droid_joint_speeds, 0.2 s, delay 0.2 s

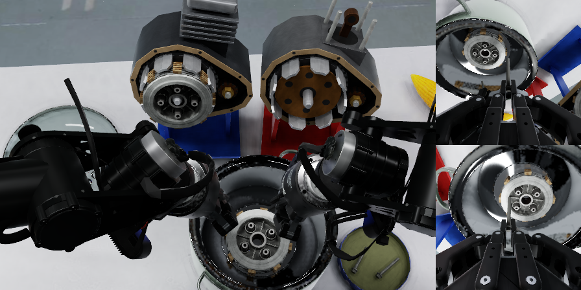R joints 105 -12 -23 83 98 -44 -11, 378 -19 163, 16 24 -96, -97 23 -10, 9. L joints -101 30 11 -101 -121 44 -20, 371 74 210, 28 -28 -92, 79 60 5, 10. Camera 96 67 902, 46 1 -89, 3 -100 0

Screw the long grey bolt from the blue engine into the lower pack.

[-0.08, -0.20, -0.33, 0.04, -0.47, 0.87, -0.52, 1.00, 0.02, -0.06, 0.35, -0.31, -0.23, -0.83, -0.25, 1.00]
